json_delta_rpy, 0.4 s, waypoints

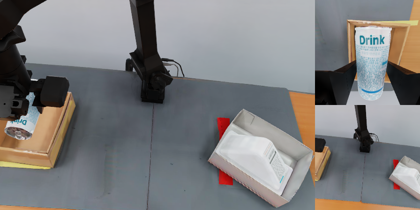R 157 -267 117, -1 0 -100, 1 -100 0, 50. Camera 492 -17 648, -58 4 -82, -6 99 9

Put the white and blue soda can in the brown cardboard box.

{"arm": {"position": {"x": -9.4, "y": -12.7, "z": 0.4}, "rotation": {"roll": 0.0, "pitch": 0.0, "yaw": -3.1}, "grip": 0.53}}
